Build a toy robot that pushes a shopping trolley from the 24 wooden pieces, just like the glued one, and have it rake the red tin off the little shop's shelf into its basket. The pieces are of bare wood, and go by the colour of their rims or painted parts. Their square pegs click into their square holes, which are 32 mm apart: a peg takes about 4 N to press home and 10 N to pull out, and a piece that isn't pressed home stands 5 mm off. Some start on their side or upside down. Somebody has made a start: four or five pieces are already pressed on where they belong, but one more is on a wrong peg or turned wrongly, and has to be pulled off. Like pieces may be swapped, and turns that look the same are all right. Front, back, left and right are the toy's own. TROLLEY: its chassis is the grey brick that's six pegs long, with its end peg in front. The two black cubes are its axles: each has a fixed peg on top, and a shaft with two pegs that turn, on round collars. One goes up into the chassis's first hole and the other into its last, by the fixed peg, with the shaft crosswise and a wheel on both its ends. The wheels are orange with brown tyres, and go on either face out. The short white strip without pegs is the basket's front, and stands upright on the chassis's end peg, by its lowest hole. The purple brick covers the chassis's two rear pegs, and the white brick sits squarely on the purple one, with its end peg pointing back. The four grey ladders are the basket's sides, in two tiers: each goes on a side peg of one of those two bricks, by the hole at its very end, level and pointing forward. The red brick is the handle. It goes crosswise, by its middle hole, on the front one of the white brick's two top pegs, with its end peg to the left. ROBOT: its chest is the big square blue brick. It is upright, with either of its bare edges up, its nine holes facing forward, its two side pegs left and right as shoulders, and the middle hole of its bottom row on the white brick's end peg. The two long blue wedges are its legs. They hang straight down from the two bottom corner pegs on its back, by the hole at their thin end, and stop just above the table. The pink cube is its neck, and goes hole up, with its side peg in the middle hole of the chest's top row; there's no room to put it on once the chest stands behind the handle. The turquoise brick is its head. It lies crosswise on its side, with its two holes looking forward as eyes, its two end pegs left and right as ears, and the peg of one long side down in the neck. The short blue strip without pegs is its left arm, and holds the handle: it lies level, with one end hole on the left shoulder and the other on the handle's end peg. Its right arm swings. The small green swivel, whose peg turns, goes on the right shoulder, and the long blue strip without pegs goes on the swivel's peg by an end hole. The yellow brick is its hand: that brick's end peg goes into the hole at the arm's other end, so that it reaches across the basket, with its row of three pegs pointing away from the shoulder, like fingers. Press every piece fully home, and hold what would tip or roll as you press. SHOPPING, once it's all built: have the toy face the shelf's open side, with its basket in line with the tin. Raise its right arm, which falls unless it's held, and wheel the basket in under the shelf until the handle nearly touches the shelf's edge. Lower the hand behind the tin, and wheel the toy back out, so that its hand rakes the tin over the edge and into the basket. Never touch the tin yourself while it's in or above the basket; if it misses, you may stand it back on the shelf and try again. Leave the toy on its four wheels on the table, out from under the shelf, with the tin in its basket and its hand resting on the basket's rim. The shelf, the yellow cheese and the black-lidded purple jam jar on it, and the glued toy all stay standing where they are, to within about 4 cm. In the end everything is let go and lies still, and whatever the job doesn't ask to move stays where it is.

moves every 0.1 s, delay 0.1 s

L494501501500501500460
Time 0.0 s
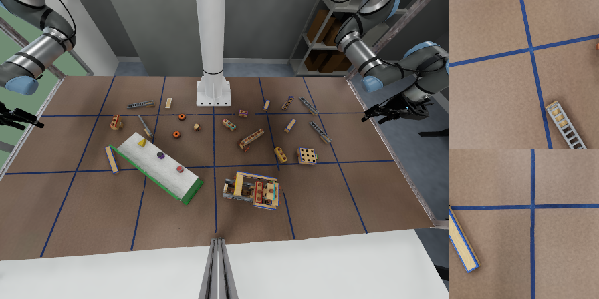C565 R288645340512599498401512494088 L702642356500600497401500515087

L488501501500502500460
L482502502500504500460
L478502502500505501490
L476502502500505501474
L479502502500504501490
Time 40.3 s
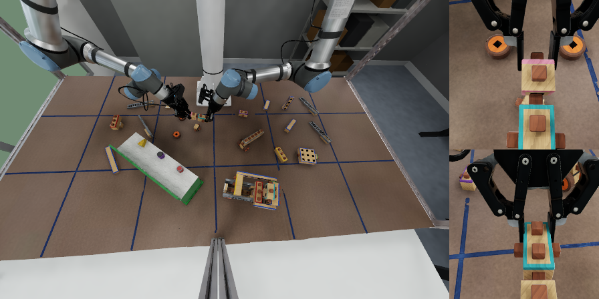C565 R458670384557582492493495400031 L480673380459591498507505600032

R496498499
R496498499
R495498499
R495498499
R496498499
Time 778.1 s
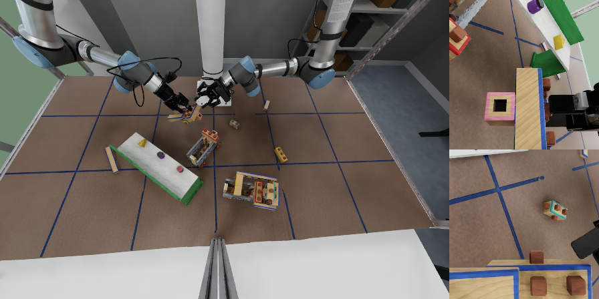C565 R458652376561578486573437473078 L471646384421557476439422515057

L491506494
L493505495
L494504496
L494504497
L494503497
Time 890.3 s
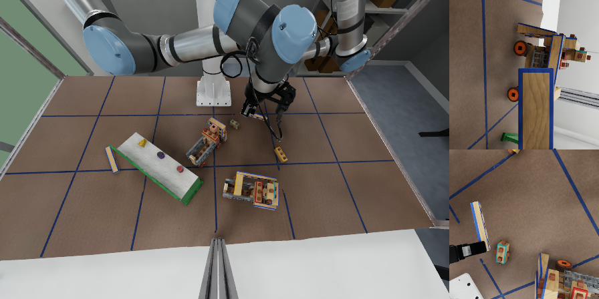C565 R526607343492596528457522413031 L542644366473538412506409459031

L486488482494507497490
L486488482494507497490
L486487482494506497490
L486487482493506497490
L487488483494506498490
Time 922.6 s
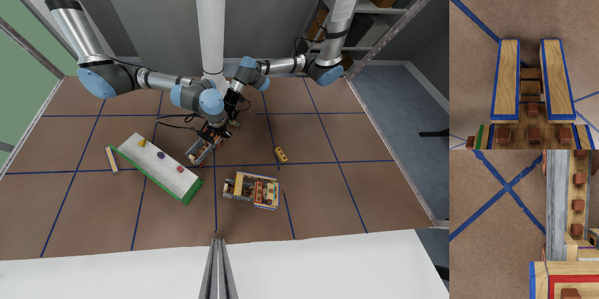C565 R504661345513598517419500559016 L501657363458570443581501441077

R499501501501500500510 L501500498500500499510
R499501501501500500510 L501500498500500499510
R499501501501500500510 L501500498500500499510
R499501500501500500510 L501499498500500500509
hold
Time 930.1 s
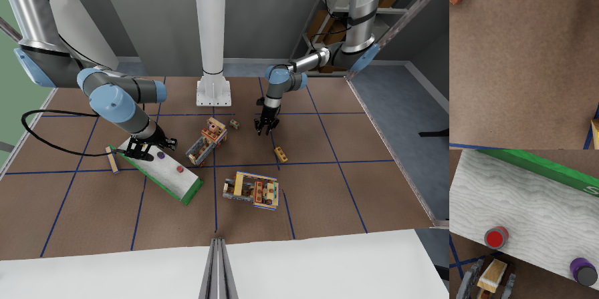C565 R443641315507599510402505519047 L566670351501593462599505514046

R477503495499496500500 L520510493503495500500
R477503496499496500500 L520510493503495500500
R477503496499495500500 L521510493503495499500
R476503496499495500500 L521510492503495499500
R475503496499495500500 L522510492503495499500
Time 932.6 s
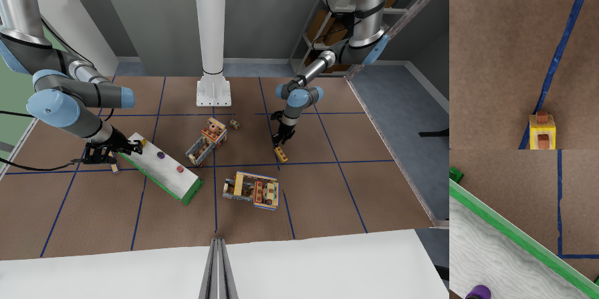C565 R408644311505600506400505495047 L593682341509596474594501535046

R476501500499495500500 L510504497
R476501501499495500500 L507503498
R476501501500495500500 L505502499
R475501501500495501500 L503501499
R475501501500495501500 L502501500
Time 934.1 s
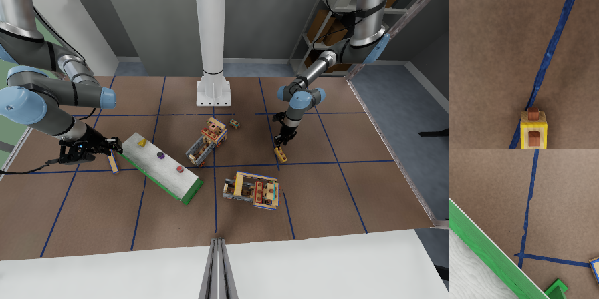C565 R386644311503600504402504479047 L596683340509596475593500537046

R476500503499495500500
R476500504499495500500
R476501504500495500500
R476501505500495500500
R476501505500495500500
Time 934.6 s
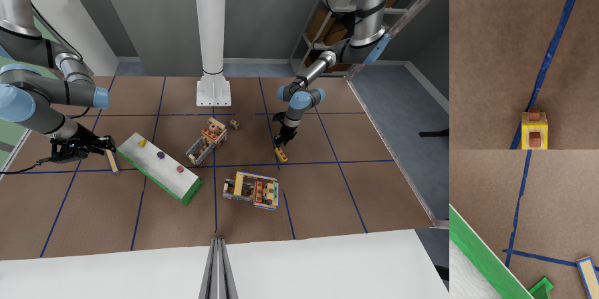C565 R379644312503600504404503474047 L596683340509596475593500537046

R476501505500494501500
R475501505499494501500
R475501505499494501500
R476501505499495500500
R477501506499495500500
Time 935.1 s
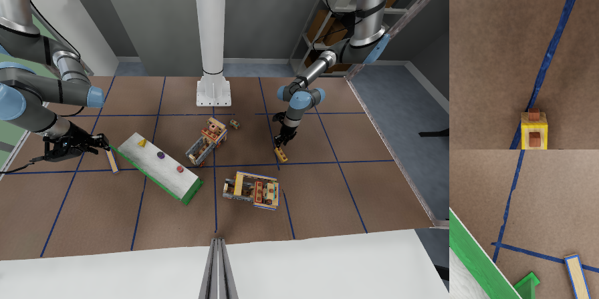C565 R371645313502600503405503468047 L596683340509596475593500537046

R477502506499495500500
R477502506500495500500
R476503507500495500500
R476503507500494500500
R475503507500494500500
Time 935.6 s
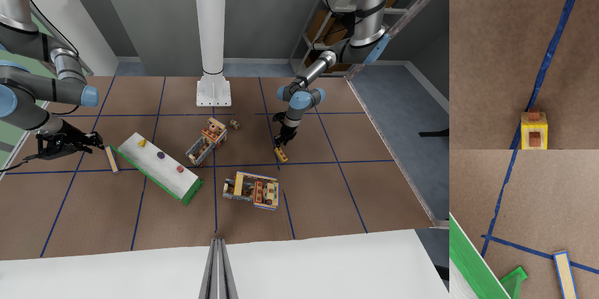C565 R364645315501600502407502463047 L596683340509596475593500537046

R476503507499494500500
R477503506499495500500
R478504507499495500500
R478506507500495500500
R478507507500495501500
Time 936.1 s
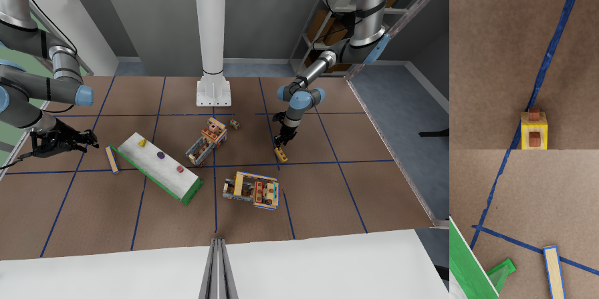C565 R358646316501600502409502458047 L596683340509596475593500537046

R477508507500495501500
R477509507500495501500
R477509507500495500500
R476510508500495500500
R478509507500495500500
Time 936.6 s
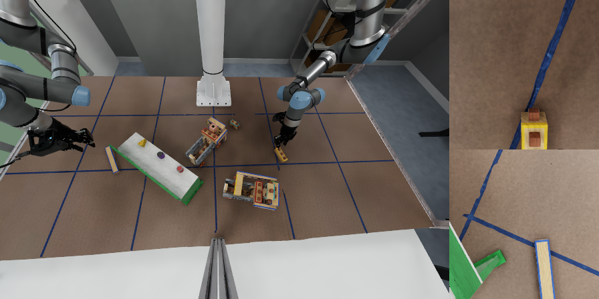C565 R350649318501600501412501452047 L596683340509596475593500537046

R481512507500495500500
R483515506500496500500
R485519505500497500500
R486521505500497501500
R487523505500497501500
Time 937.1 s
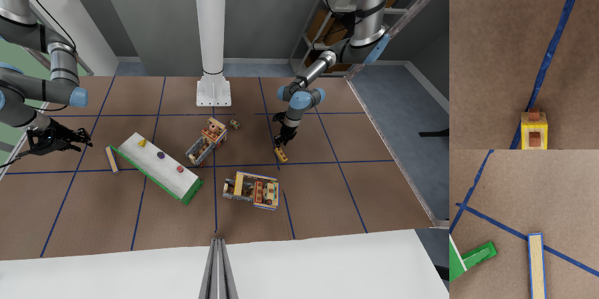C565 R345653320500600501414501449047 L596683340509596475593500537046

R488523506500497501500
R488524506500497500500
R489521505
R492522505
R495523504
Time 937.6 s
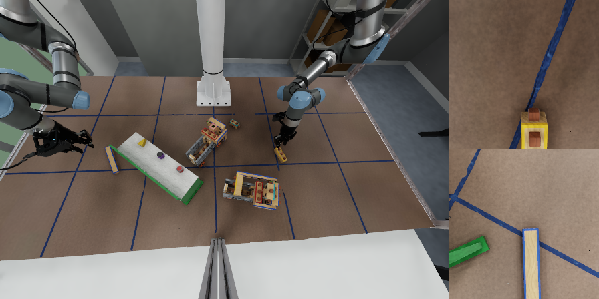C565 R342658321500600500415500447047 L596683340509596475593500537046

R497524504
R498525503
R499525503
R499524503
R499523503
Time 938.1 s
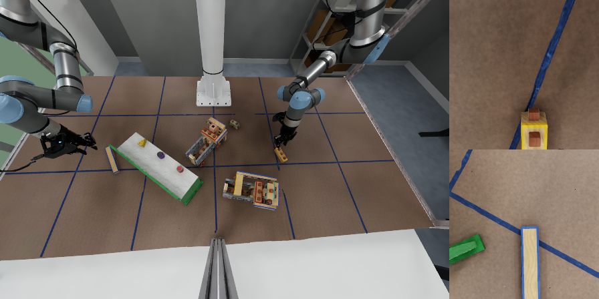C565 R342665321500600500416500446047 L596683340509596475593500537046

R499521503
R499519503
R499515503
R500514503
R500513503
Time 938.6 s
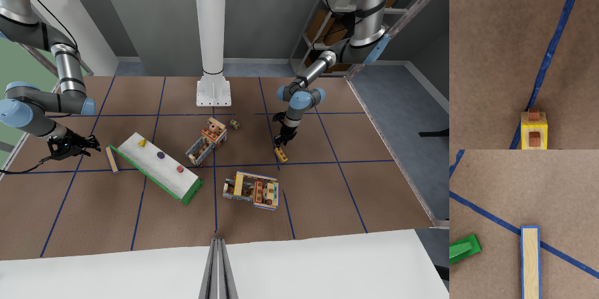C565 R342670321500600500416501446047 L596683340509596475593500537046

R500513503
R499512503
R499511504
R499511504
R499510504
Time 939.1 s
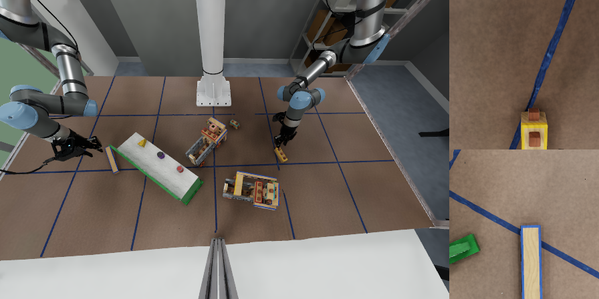C565 R342673322500600500416501446047 L596683340509596475593500537046

R499509503
R499508503
R499508503
R500507503
R500507503
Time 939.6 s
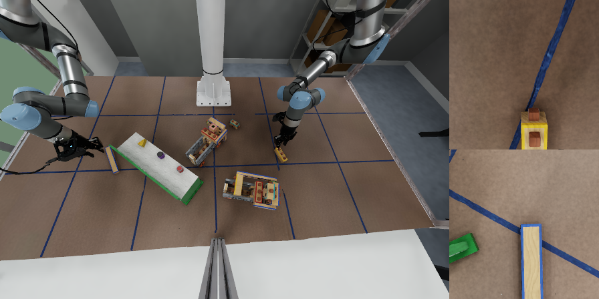C565 R342675322500600500416501446047 L596683340509596475593500537046

R500507503
R499507503
R499506502
R499506502
R499506502
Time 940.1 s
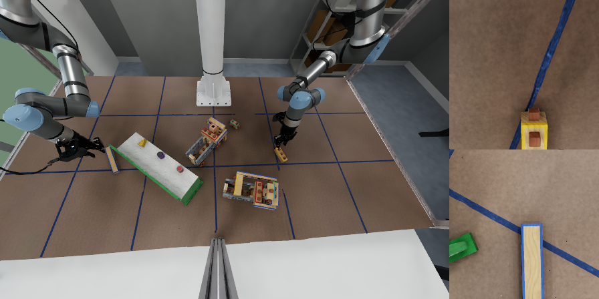C565 R342676322500600500416501446047 L596683340509596475593500537046

R500506503
R500506503
R500506503
R499506503
R499505502
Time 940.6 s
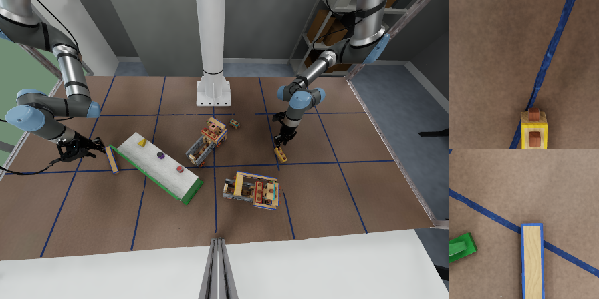C565 R342677323500600500416501446047 L596683340509596475593500537046

R499504502
R499503502
R500502502
R500502502
R500502502
R500501502
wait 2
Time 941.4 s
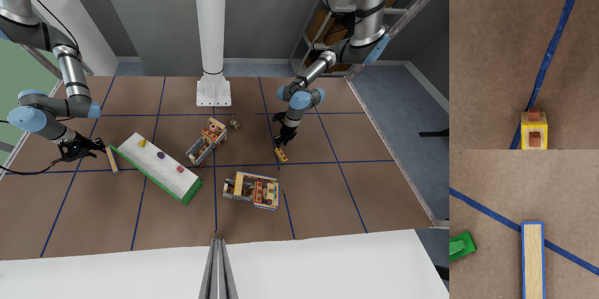C565 R341678323500600501416501446047 L596683340509596475593500537046

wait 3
R503502495 L501504499
R506506491 L502508498
R509509487 L502513497
R510512484 L502515496
R511513483 L502517496501499500500
R511513482 L501516497
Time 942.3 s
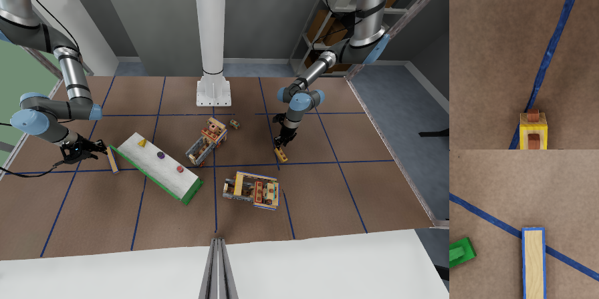C565 R343681320500600501416501446047 L596686339509596475593500537046

R511513482 L501514497
R512513482 L501513498
R512513482 L500512498
R512513481 L500512498
R512513481 L500511498
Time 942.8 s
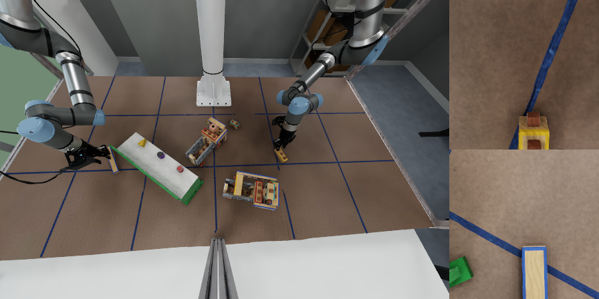C565 R347684315500600501416501446047 L597690338510597476593500538046

R512513481 L500511498
R510511485 L500509499
R508513487499499500500 L500509499
R507514489 L500508499
R506516491 L500508498
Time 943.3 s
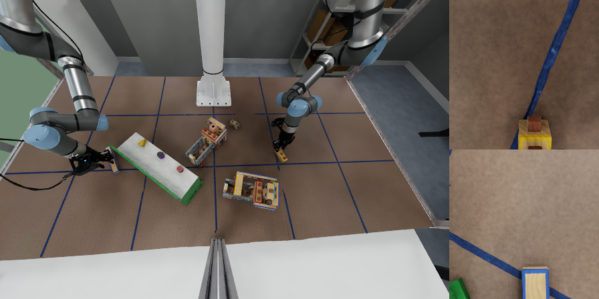C565 R350688310500600501416501446047 L597693338510597476593500538046

R505516492 L500508498
R505516492 L500508498
R504515493 L500507498
R504514493 L500506499
R503513495 L500506499
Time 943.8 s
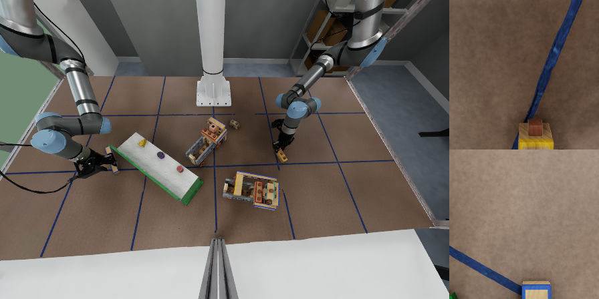C565 R351693308500600500416500446047 L597695337510597476593500538046

R502512496 L500506499
R501511498 L500505499
R501510499 L500505498
R500509499 L500504498
R500508499 L500504499
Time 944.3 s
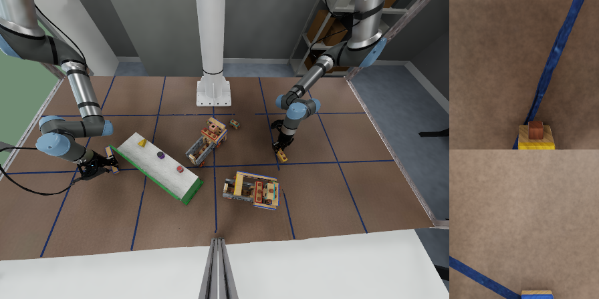C565 R352696308500600500416500446047 L597696337510597476593500538046

R500507499 L500504499
R500507499 L500503499
R501506499 L500503499
R501505499 L500502499
R501505499 L500502499
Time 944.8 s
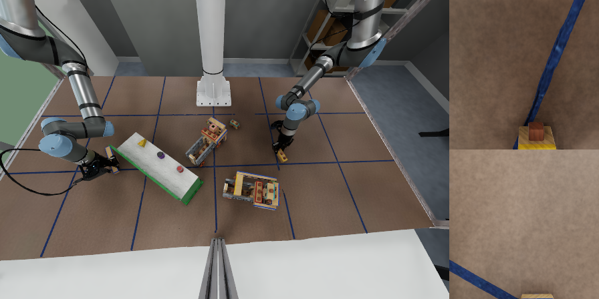C565 R352698307500600500416500446047 L598697337510597476593500538046

R500505499
R500505500
R500505500
R500505500
R500504499
